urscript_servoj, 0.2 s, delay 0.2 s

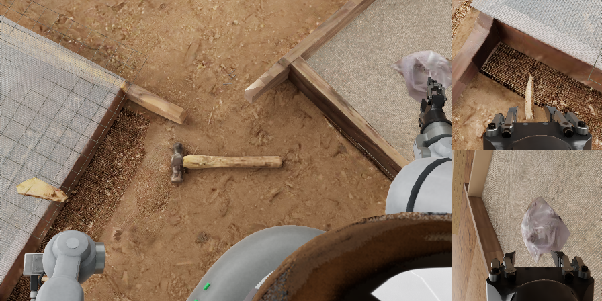R joints -104 75 61 78 140 14 -7, 62 -720 104, 36 -75 -55, -33 45 -83, 59. L joints 20 -68 50 -64 -122 -10 -63, 486 156 40, 26 23 -94, 66 -75 0, 43. Camera 118 15 1247, 20 -26 -95, -79 -61 0
servoj([-1.8097, 1.3027, 1.0693, 1.3670, 2.4408, 0.2475, -0.1175]) # right
rq_move(99) # right
servoj([0.3533, -1.1932, 0.8753, -1.1219, -2.1274, -0.1804, -1.1005]) # left
rq_move(142) # left

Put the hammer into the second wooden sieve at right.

servoj([-2.0891, 1.2005, 0.9987, 1.5854, 2.2505, 0.2015, -0.1722]) # right
rq_move(96) # right
rq_move(143) # left
